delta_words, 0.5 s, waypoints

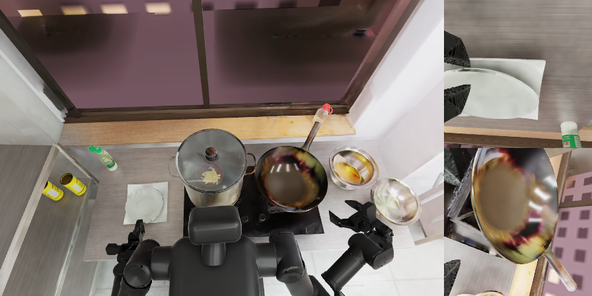R 512 1201 393, -41 57 71, 88 2 48, 95. L -457 1450 375, -6 62 78, -5 -79 62, 26. Camera 1524, -1 86 51, 100 1 0

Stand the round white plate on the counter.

L left 1 down 10 away 13 tipaway 0 close 1
